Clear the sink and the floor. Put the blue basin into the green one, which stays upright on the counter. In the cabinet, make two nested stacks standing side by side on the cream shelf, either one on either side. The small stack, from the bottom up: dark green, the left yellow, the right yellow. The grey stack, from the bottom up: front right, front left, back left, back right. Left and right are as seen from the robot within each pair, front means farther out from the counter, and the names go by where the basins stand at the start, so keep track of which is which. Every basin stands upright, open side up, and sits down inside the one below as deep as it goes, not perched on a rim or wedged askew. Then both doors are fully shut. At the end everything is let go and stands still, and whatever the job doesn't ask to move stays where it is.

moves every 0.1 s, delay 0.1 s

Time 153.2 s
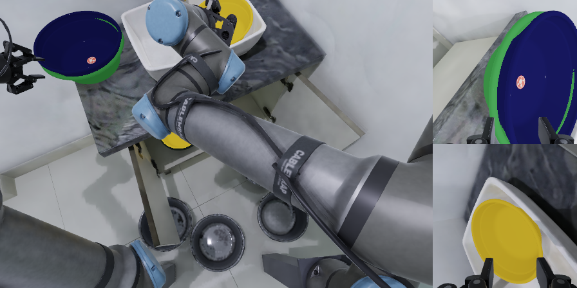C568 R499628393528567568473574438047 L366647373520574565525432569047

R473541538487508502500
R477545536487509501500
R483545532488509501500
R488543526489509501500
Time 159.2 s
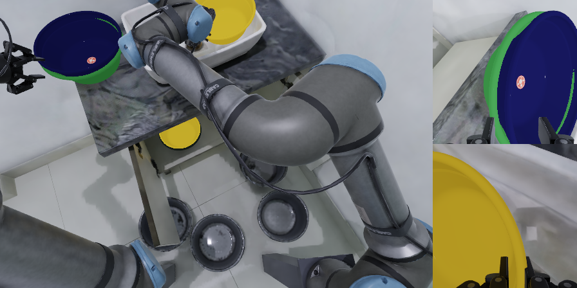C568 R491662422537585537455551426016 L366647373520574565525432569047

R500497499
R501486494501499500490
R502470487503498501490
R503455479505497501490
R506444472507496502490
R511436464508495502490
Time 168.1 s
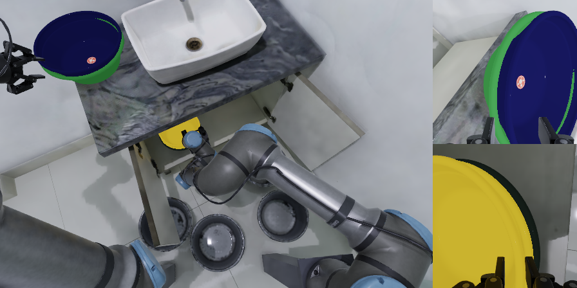C568 R460809377483593533544537418028 L366647373520574565525432569047

R499491499500500500508
R499491499500500500508
R499491499500500500508
R499491499
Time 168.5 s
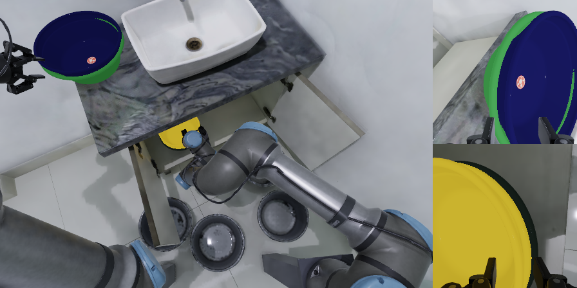C568 R460807377483593532544536418041 L366647373520574565525432569047

R499488498502500501507
R500485497503500502507
R500483496504500502507
R500483497503500502500
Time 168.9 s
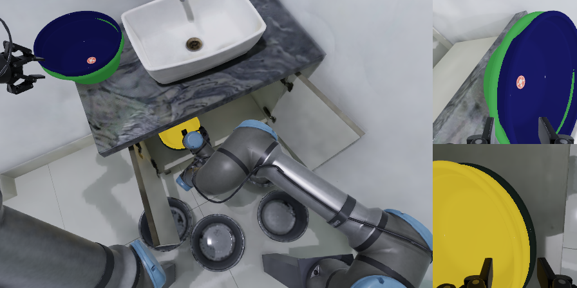C568 R461803375482592534544539419048 L366647373520574565525432569047

R500483496503500502500
R500482497503500502500
R500483496504500502500
R500483497504500502500
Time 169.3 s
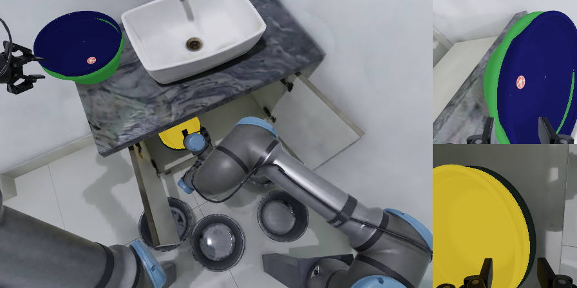C568 R462799374480591537543542420048 L366647373520574565525432569047

R499488498
R499493500
R498497501
R498497501
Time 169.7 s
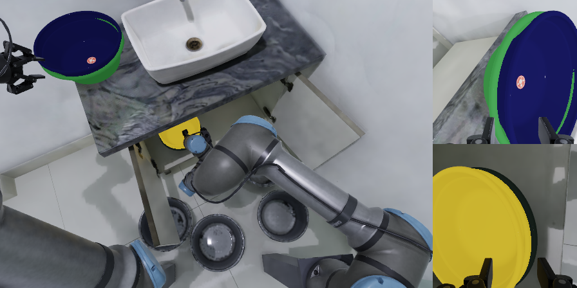C568 R462795373479589540543545422048 L366647373520574565525432569047

R498497501
R498497501
R499498500
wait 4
R516513489496497495500
R553540462488490484500
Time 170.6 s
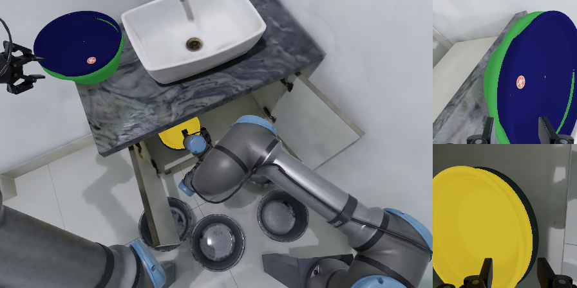C568 R462795372479589540543545422048 L366647373520574565525432569047

R587559436480483475500
R582550438481484478500
R544524465489491489500
R512505490497497498500
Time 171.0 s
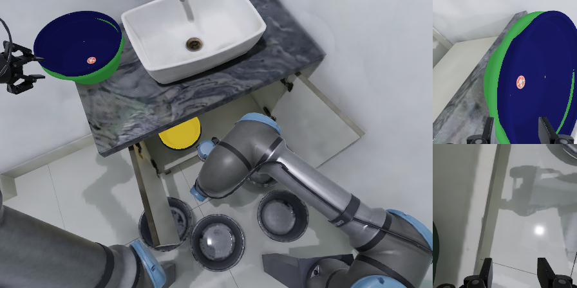C568 R487811354498598519564516425048 L366647373520574565525432569047

R500500500
hold
hold
hold
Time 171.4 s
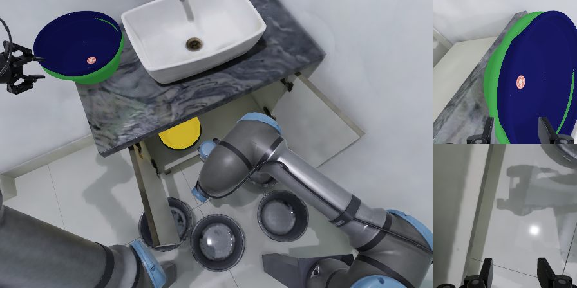C568 R488812353498598518565515426048 L366647373520574565525432569047

hold
R516514488497498495500
R554547458490490485500
R605581418481481472500
R583562434485484479500
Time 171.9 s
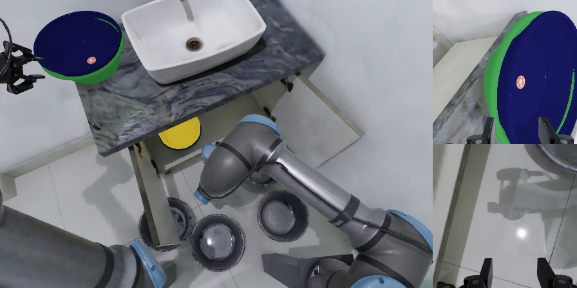C568 R495817348504599513569507428048 L366647373520574565525432569047

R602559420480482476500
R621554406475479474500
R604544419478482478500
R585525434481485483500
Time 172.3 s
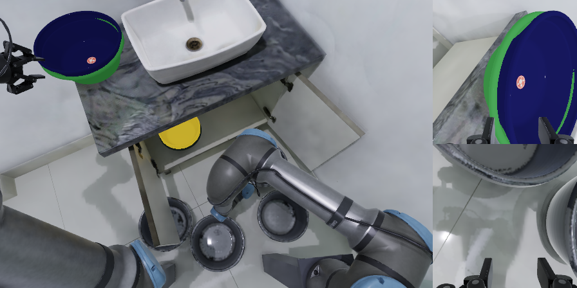C568 R541845312540591489580459455048 L366647373520574565525432569047

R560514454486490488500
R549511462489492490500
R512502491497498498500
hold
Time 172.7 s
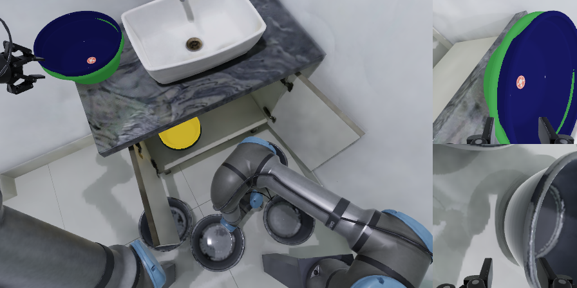C568 R561850296554582481577443473048 L366647373520574565525432569047

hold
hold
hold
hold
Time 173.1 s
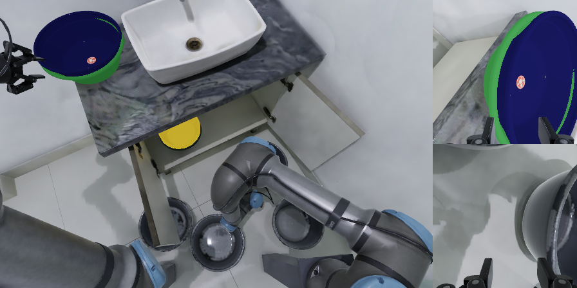C568 R561850296554582481577443473048 L366647373520574565525432569047

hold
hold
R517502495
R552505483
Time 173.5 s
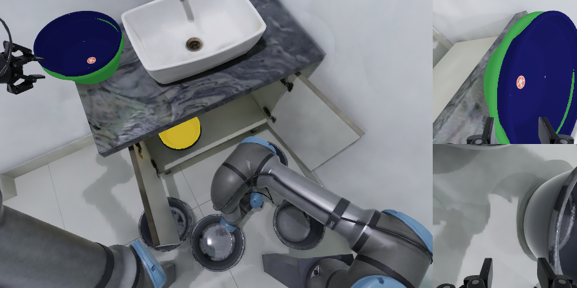C568 R561850296554582481577443473048 L366647373520574565525432569047

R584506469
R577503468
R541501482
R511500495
